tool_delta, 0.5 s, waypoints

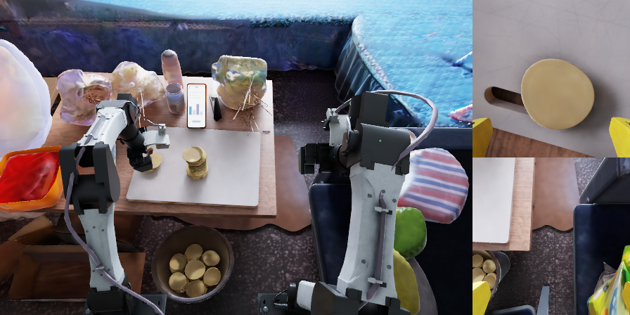R 231 554 361, 1 89 45, 100 -2 1, 94. L -282 815 549, 15 99 7, 26 3 -96, 85. Camera 880, 2 83 56, 100 -3 0

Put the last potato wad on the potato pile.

R500500500500500500500 L499504530497500499501
